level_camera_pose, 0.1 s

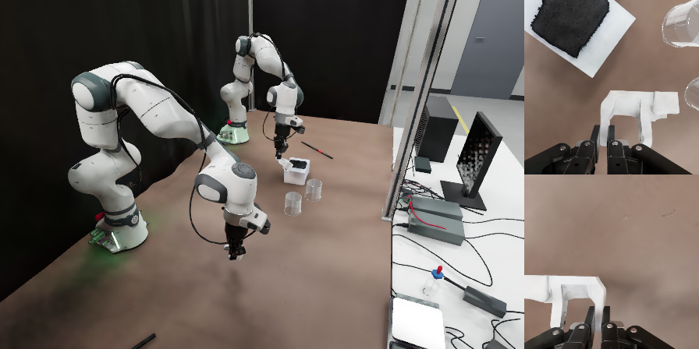R -100 750 717, -15 99 5, 40 11 -91, 10. L 83 676 1306, -12 99 -10, 33 -6 -94, 11. Camera 854, 0 52 86, 100 0 0
R475688429485599505540511409010 L521669577488599490533494406011

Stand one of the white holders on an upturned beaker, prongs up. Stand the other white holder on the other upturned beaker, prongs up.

R481682446470595508496507400000 L536662566458587475547497412000
